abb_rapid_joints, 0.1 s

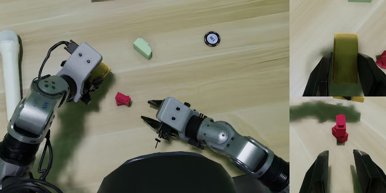R joints -16 -37 36 -30 22 31 14, 219 3 48, 46 75 -47, 85 -53 -2, 30. L joints -41 48 -18 -18 -33 74 -26, 311 115 57, 42 -43 -80, -72 -69 -1, 31. Camera 112 24 707, 21 -2 -98, -10 -99 0
T_ROB_R: MoveAbsJ [-15.8,-36.6,35.7,-30.4,22.5,30.6,13.9], vmax, fine, tool0;
T_ROB_R: g_MoveTo 30.5;
T_ROB_L: MoveAbsJ [-41.5,47.7,-17.9,-17.8,-32.6,73.6,-25.6], vmax, fine, tool0;
T_ROB_L: g_MoveTo 31.0;

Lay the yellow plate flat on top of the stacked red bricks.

T_ROB_R: g_MoveTo 31.5;
T_ROB_L: MoveAbsJ [-44.0,54.2,-24.0,-16.7,-32.1,65.0,-36.2], vmax, fine, tool0;
T_ROB_L: g_MoveTo 0.0;
